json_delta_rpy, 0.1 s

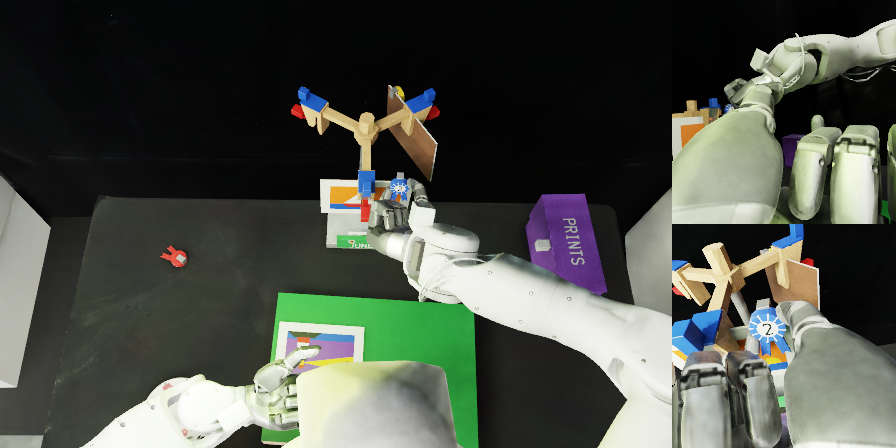R 592 -53 293, 100 5 1, 3 -80 60, 32, tips -48 -77 198, -44 -116 199, -22 -77 99, -1 -79 92, 17 -86 81. L 280 64 280, 27 -63 72, -28 -77 -57, 47, tips -50 71 198, -49 127 199, -20 76 100, 0 77 94, 19 84 83. Camera 49 44 1232, 45 1 -90, 2 -100 -1

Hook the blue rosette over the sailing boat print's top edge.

{"right": {"position": {"x": 1.5, "y": -0.4, "z": -1.1}, "grip": 0.20}, "left": {"grip": 0.52}}
